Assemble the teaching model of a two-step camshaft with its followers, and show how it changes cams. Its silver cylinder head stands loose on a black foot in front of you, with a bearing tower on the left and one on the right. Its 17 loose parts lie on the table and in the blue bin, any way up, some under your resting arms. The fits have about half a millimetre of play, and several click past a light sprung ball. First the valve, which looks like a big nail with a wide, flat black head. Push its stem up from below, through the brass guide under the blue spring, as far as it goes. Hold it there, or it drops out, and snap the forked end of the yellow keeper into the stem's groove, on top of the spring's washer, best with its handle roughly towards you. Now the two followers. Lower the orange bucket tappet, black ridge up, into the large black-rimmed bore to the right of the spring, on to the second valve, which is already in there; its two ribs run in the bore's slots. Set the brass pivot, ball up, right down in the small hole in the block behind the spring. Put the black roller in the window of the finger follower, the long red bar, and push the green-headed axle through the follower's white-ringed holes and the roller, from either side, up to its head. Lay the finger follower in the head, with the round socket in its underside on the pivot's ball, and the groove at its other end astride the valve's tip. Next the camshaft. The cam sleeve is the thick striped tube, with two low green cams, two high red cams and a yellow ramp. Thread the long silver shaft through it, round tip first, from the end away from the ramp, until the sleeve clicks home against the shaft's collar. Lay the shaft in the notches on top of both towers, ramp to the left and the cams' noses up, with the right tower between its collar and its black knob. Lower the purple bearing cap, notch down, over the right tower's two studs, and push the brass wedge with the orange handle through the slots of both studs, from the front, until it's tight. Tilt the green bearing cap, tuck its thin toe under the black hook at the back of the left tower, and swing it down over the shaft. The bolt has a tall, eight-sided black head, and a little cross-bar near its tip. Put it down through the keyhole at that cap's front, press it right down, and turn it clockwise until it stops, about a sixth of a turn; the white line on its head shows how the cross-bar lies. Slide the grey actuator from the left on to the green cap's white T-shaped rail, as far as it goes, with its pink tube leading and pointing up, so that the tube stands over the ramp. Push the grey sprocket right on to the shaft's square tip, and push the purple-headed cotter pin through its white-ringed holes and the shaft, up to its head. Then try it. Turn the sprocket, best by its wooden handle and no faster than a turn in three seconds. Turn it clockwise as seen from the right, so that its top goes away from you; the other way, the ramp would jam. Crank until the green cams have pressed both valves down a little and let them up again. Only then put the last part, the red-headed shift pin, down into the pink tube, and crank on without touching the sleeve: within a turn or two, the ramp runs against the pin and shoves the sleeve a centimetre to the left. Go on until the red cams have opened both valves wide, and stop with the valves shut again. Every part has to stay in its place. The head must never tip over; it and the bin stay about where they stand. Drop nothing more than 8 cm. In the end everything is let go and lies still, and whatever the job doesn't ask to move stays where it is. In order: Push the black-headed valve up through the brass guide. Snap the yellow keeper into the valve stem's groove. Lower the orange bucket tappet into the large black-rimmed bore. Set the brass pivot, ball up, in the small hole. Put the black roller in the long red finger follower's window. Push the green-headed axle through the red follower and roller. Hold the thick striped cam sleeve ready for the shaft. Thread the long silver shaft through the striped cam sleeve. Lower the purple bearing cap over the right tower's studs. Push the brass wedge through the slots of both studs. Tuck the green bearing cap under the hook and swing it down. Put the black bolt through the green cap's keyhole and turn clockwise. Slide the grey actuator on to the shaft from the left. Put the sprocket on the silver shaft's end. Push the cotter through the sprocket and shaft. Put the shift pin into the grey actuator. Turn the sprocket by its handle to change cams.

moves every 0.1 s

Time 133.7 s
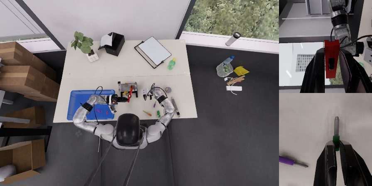C573 R524756324481598499493499600007e553702283 L486694296600499503501600501018e413690265

R500498501
hold
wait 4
R500494502504498500493 L500500496500502500490
R501487504508496501493 L499500492500505500490
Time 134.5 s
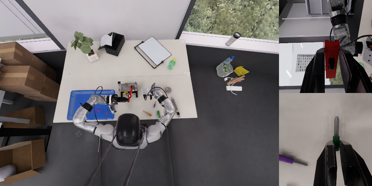C573 R525755324481598501492497600007e554701282 L486694296600499502501600501018e413690265

R499468511521489503493 L498500482500512500490
R494453516531483505493 L497500473500518500490
R487438516538477505493 L497501474500518500490
R484432514540476505493 L498501479500515500490
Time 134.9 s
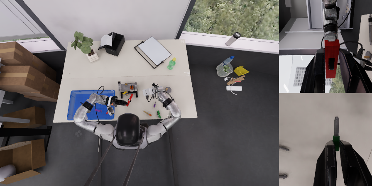C573 R525738329474591531476463590007e562695275 L485693288599498485502600500018e414690267

R481427509540476504493 L499500488501509500490
R479428503539476503493 L499501494501504500490
R478427497538477502493 L500501498
R478428492537478501493
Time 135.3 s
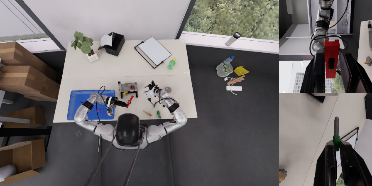C573 R519713331460569561458427554007e567688266 L485693287598498480502600500018e414691268

R476429485536477499493
R475431480536477498493
R474434473536476496493
R473438467536475495493
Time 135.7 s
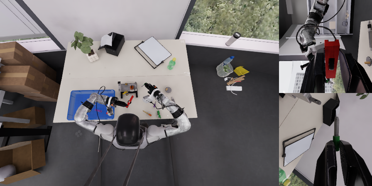C573 R511689323443541572446416505007e569682258 L485693287598498480502600500018e414691268

R471445461536474492493
R469450456537473490493
R469463452537473486493
R469473451537474483493
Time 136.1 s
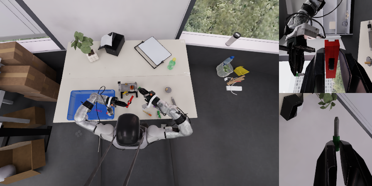C573 R500671307425518563443435450007e569679252 L485693286598498480502600500018e414691268

R471491454535475478493e500501503
R473502458534476475493e500505514
R479515469530480474493
R485522480527484474493
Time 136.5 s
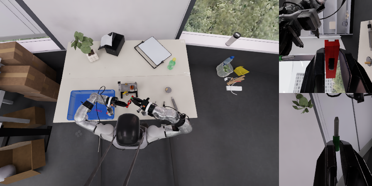C573 R491671292414520546450480416007e568679256 L485693286598498480502600500018e414691268

R492525494517490480493
R496521501511495485493
R499514505504499493493
R500508505501500497493
